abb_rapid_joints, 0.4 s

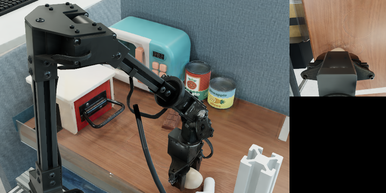R joints -19 8 40 3 46 -110, 236 -79 26, -1 1 -100, 100 -2 -1, 40. Camera -166 -294 532, 64 50 -58, 61 -79 0
MoveAbsJ [-19.0,8.1,39.5,3.2,46.0,-109.9], vmax, fine, tool0;
g_MoveTo 40.4;

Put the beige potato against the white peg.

MoveAbsJ [-19.6,10.4,40.0,3.2,42.8,-110.7], vmax, fine, tool0;
g_MoveTo 33.2;
